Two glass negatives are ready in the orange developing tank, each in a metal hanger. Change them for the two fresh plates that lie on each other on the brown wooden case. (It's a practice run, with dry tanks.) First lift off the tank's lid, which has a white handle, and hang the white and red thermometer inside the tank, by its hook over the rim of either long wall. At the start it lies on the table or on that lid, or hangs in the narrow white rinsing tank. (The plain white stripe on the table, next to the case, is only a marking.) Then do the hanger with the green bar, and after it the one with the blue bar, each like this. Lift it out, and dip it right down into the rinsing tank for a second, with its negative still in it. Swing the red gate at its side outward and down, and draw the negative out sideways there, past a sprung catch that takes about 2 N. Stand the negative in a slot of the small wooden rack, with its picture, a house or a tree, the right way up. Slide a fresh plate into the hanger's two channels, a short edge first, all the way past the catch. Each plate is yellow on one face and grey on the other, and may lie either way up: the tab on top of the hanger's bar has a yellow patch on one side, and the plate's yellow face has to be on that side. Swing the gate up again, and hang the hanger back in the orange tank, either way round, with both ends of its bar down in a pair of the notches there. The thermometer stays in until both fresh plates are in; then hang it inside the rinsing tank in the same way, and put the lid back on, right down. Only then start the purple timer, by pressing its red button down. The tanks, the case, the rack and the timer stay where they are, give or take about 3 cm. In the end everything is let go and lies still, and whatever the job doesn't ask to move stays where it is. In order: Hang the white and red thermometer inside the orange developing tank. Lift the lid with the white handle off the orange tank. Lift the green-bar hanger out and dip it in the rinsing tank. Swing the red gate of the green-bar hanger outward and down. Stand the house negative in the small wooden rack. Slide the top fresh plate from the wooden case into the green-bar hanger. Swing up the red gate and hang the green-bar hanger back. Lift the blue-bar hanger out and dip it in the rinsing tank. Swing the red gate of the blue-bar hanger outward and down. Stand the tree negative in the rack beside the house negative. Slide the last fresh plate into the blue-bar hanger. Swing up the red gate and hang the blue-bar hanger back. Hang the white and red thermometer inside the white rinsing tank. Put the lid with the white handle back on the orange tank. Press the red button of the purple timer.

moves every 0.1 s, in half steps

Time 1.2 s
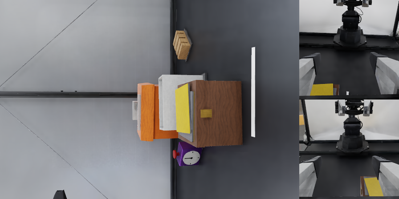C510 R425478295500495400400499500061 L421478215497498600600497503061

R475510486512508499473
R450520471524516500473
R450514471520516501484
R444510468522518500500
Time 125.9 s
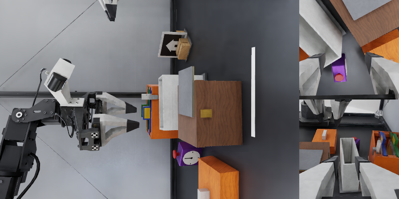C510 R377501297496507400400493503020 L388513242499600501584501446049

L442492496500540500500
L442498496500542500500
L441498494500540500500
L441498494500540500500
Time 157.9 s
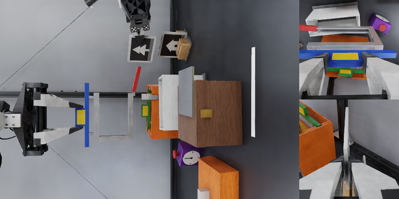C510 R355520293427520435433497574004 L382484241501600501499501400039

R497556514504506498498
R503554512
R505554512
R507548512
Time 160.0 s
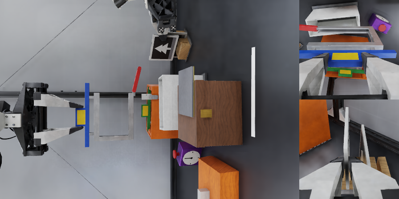C510 R355537294426522437435497576004 L382484241501600501499501400039

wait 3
R500504502
R500508500
R500512500
R498514500498500500498
R500512498
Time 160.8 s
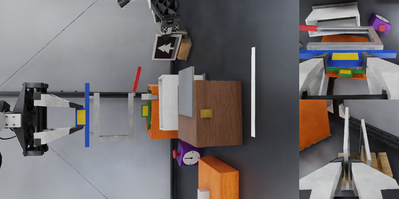C510 R355539295426523437435497576004 L382484241501600501499501400039

R498510498496498500498
R496512498
R496512498
R496508496
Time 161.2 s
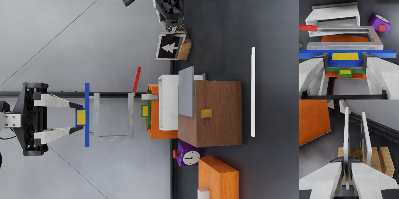C510 R355542295426523436434498575004 L382484241501600501499501400039

R494506496
R494508496
R494506494
R494506494
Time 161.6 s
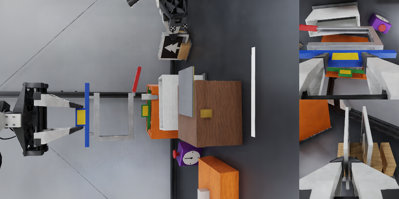C510 R355544295427523436434498575004 L382484241501600501499501400039

R494508496
R494506496
R494500494
R494500496
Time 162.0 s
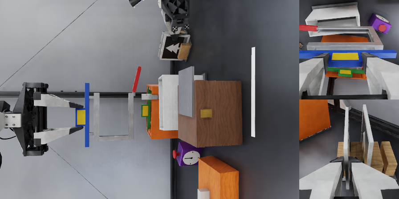C510 R355545295426522436434498575004 L382484241501600501499501400039

R494500498
R494500498
R496500496
R496500498
hold
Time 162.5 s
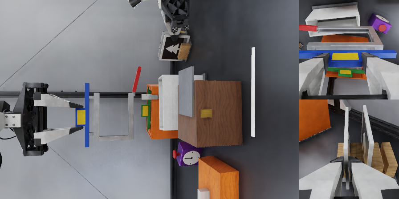C510 R355545294426521436434498575004 L382484241501600501499501400039

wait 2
R498500500500500500514
R498500500500500500512
R498500500500500500508
hold
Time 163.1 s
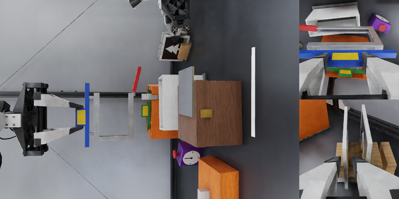C510 R354545295426522436434498575014 L382484241501600501499501400039

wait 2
R515496513
R528490524
R541488535
R547480535
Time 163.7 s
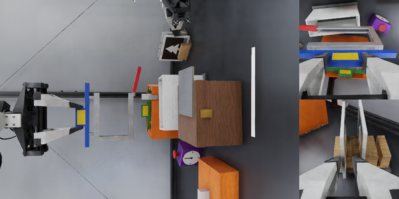C510 R358545299426522437435498576014 L382484241501600501499501400039

R545470511505492516500
R541462487510486529500
R542458473515482537500
R542456471515480539500
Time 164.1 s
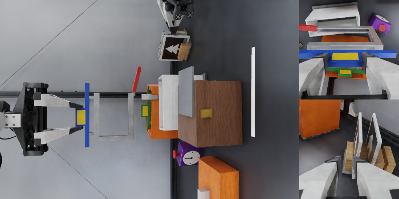C510 R364540296428515432431482570014 L382484241501600501499501400039

R542456471515480539500
R540458473513482539500
R542456471513482539500
R544456471515480539500
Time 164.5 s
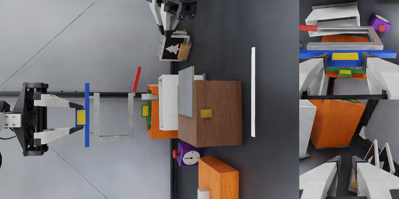C510 R370533291433505426431459559014 L382484241501600501499501400039

R542458473515480539500
R542462473513480539500
R544468475513480537500
R546468473513480539500
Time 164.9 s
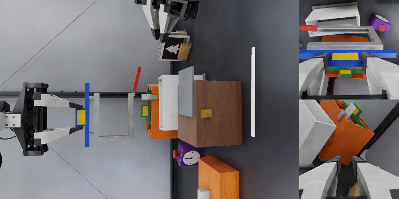C510 R376529287440499420436440548014 L382484241501600501499501400039

R546472473513480539500
R548474473513480539500
R548476473513480537500
R548478473513480537500
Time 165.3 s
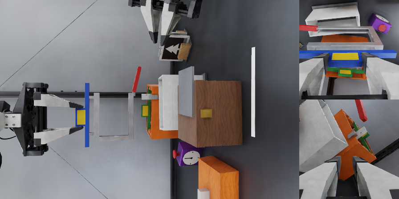C510 R384526282452495413450420533014 L382484241501600501499501400039

R548484475513478537500
R548490475513478537500
R550492474511478539500
R552500476511480539500
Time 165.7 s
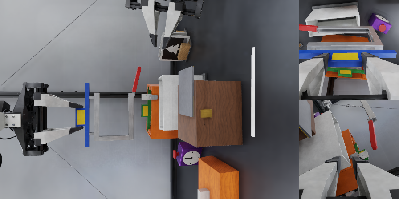C510 R391525278464492407468407520014 L382484241501600501499501400039

R553508478513480537500
R555512478515480537500
R553516478515480537500
R553518480514480535500
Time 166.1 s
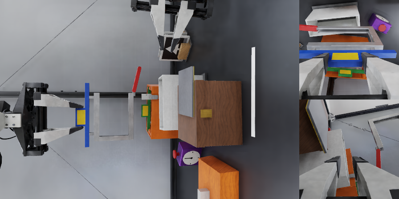C510 R399527274476494403490401509014 L382484241501600501499501400039

R537514485510486523500
R525516486507490514500
R517520485505492508500
R515522483505494508500
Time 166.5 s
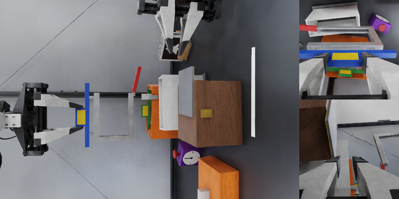C510 R403530272481496402499400504014 L382484241501600501499501400039

R513518485503494508500
R513516489502496506500
R513512489502496506500
R515512489502496506500
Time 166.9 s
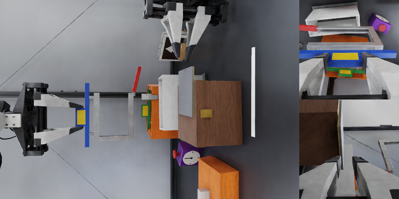C510 R404533270483497402502400503014 L382484241501600501499501400039

R513514489502496506500
R509510491
R508506495
R508502497
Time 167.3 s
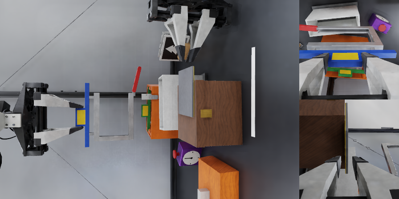C510 R404534268484498401504400502014 L382484241501600501499501400039

R508500499
R508500499
R508500499
R506500500
R504500500
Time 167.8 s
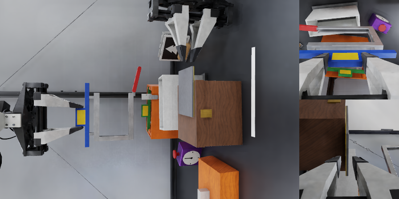C510 R405534268484498401504400502014 L382484241501600501499501400039

hold
hold
R500500496500500500510
R499498490500500500510
R501500484500500498506
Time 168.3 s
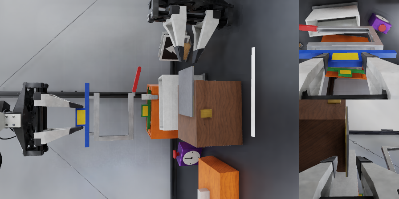C510 R405534267485498401504400502023 L382484241501600501499501400039

R501500482
R498498478
R496500478
R494500478
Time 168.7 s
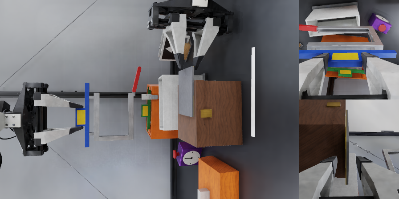C510 R405534264485498401505400502023 L382484241501600501499501400039

R497500484
R497500486
R497500484
R497500482
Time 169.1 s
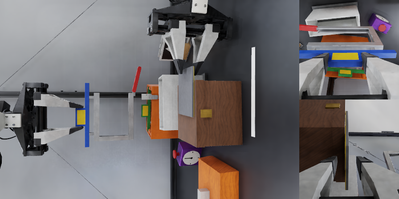C510 R405534262485498401505400502023 L382484241501600501499501400039

R497500480
R497500488
R500502494
R498500496
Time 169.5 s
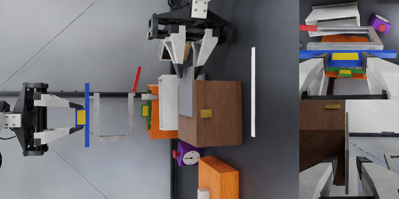C510 R404534260485498401505400502023 L382484241501600501499501400039

hold
hold
hold
hold
hold
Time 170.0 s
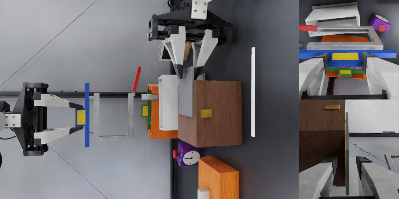C510 R404534260485498401504400502023 L382484241501600501499501400039

hold
hold
R500500500500500500477
R500498500500500500477
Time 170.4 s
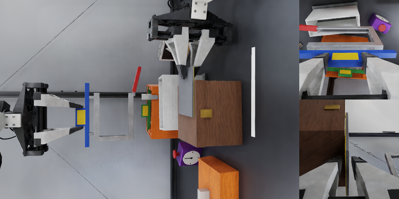C510 R404534260485498401504400502008 L382484241501600501499501400039

R500498500500500500489
hold
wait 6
R497456514500500498498
R498412528500500494498
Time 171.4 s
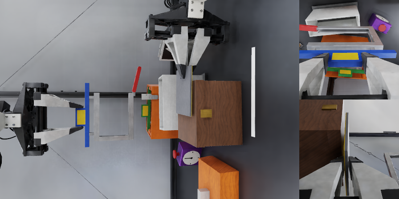C510 R405531261485499401503400501004 L382484241501600501499501400039

R487400543496500478498
R478416556495500464498
R468438562497502458498
R470448562499502458498
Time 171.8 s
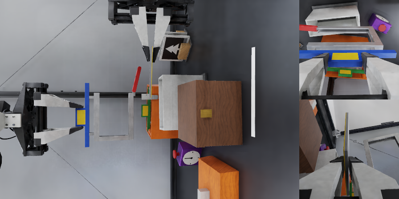C510 R402517270485500401481402502004 L382484241501600501499501400039

R472452560499500458498
R474454560501500456498
R472454560501500456498
R472454558499500458498
